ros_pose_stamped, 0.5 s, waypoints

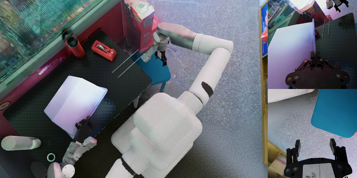R 298 -365 -23, -22 13 -97, 96 -17 -23, 65. L 281 190 238, 42 -88 -23, -77 -22 -60, 4. Camera 48 114 1316, 17 -16 -97, -69 -72 0
right_pose: {position: {x: 0.2979, y: -0.3646, z: -0.0226}, orientation: {x: -0.764, y: -0.632, z: 0.043, w: 0.118}}
right_gripper: {position: 0.0652}
left_pose: {position: {x: 0.2813, y: 0.1899, z: 0.2378}, orientation: {x: 0.494, y: -0.610, z: 0.603, w: 0.141}}
left_gripper: {position: 0.0041}

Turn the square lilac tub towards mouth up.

right_pose: {position: {x: 0.3203, y: -0.3337, z: 0.0260}, orientation: {x: -0.724, y: -0.675, z: 0.008, w: 0.141}}
right_gripper: {position: 0.0637}
left_pose: {position: {x: 0.3087, y: 0.1907, z: 0.2618}, orientation: {x: 0.540, y: -0.582, z: 0.579, w: 0.184}}
left_gripper: {position: 0.0000}
